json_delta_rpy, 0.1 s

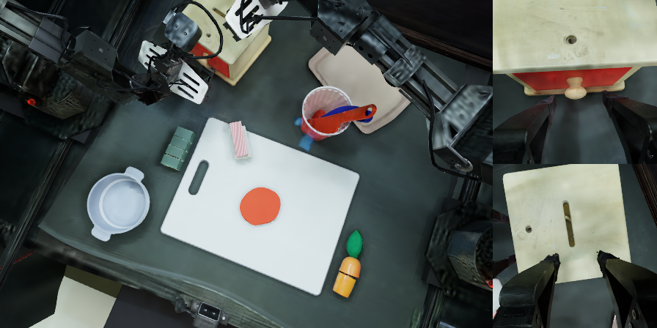R 242 148 144, 18 46 -87, 93 -37 0, 36. L 153 213 64, 69 -19 -70, -26 -97 0, 49. Camera -100 15 697, 14 4 -99, 37 -93 1

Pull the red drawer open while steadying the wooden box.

{"right": {"position": {"x": 0.2, "y": 0.3, "z": -2.2}, "grip": 0.58}, "left": {"position": {"x": 3.0, "y": -0.7, "z": -2.6}}}
